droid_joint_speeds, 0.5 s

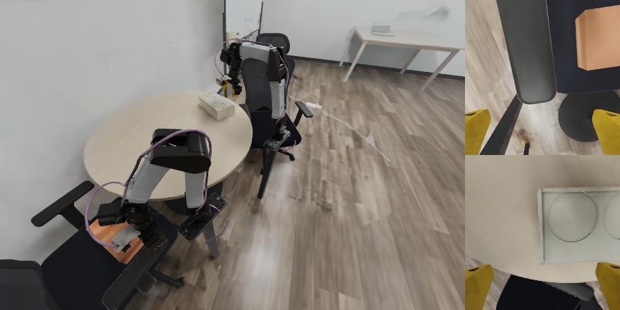R joints -2 106 104 -80 -13 -80, 374 -288 187, 14 21 -97, 97 -20 10, 93. L joints 55 81 30 -28 -6 -37, 115 500 -13, 2 20 -98, 100 3 3, 94. Camera -254 450 660, 42 -53 -74, -77 -64 2

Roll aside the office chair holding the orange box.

[0.00, 0.00, 0.00, 0.00, 0.00, 0.00, 0.00, 0.02, 0.16, -0.02, 0.14, -0.02, -0.07, 0.00]
